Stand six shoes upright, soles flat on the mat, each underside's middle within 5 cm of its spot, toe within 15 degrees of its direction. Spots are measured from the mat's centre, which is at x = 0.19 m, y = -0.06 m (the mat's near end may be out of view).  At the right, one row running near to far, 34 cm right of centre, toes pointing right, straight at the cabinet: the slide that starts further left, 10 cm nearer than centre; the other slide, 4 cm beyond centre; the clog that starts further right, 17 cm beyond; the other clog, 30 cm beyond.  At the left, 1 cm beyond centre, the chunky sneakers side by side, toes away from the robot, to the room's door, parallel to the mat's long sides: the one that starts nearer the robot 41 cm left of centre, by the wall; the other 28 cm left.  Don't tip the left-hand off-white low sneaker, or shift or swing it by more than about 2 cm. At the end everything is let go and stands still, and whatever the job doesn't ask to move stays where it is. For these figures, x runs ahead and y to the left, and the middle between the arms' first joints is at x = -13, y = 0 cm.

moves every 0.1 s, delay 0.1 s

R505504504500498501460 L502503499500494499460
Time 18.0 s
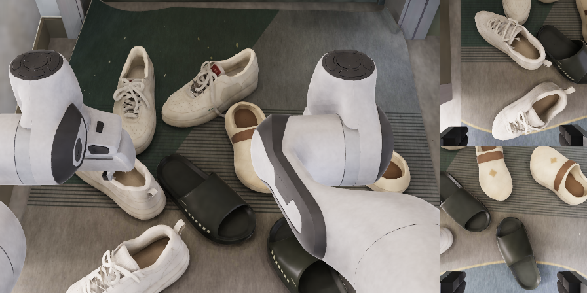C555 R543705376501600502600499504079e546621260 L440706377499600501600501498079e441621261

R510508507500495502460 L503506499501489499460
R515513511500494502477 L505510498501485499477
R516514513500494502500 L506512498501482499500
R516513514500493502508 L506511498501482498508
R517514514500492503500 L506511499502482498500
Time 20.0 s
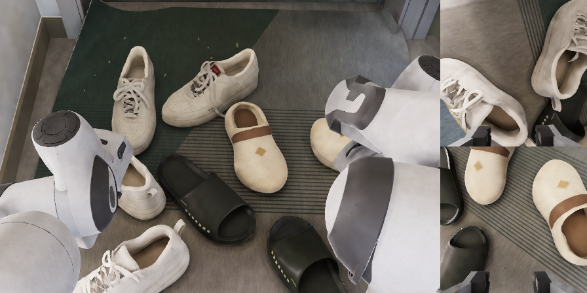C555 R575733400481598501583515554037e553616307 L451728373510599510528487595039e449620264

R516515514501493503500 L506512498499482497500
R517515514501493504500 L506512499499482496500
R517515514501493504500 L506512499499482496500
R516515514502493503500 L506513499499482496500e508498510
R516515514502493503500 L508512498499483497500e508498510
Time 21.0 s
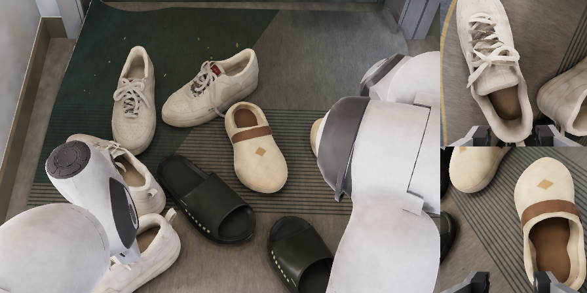C555 R591748412471596501565519574037e555625333 L456739371514598515466491593039e452617274

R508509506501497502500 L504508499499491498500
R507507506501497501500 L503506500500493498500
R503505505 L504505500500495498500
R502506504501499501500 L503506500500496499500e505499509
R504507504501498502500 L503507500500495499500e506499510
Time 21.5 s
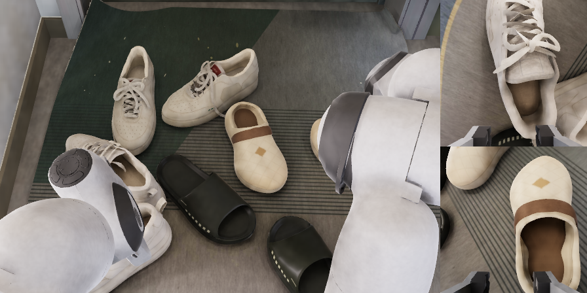C555 R593751414470595501561519577037e556628337 L458743370516597516452494587039e452616278

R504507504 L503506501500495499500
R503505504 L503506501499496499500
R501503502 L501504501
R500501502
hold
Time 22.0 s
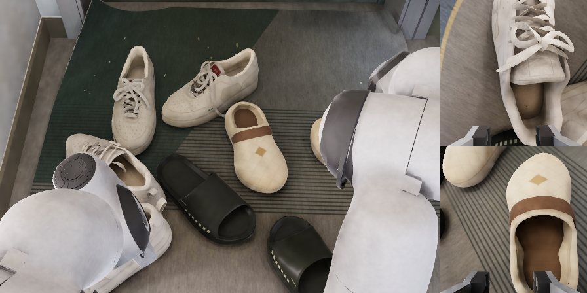C555 R594753415468595501560519578037e557630339 L459745371516597516447495585039e453616282

hold
L496498505
L492497511
L486496517
L483497520
R498506500500499500500 L482498522
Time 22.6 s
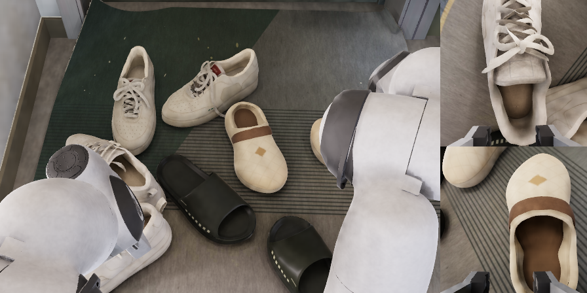C555 R594753415468595501560519578037e557630340 L454743377516597517447494584039e452615287

R496511500 L483499522
R495516500 L488503517
R495517501 L492508512
R494517500 L499514506
R494518500 L502517504
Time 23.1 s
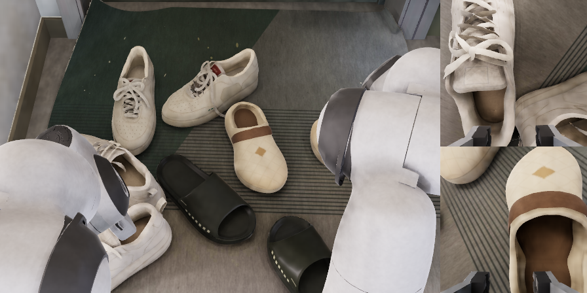C555 R592760416468595500559519578037e557632343 L448745384516597516447495584039e449615297

R494517500 L505523504
R495516500 L506527506
R496513500 L505527506
R497511500 L504523506
R497509501 L503517504
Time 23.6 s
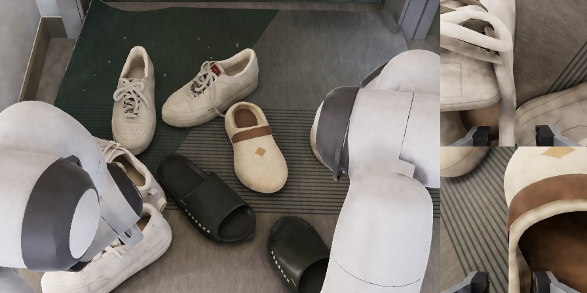C555 R589769415468595500559519578037e557636347 L450758386516597516447495585039e444618317

R497508501 L503515503
R498507501 L502512503
R499506500 L502509503
R500503500500500500463 L501505502501500500462
R500501500500500500463 L500501501501500500462
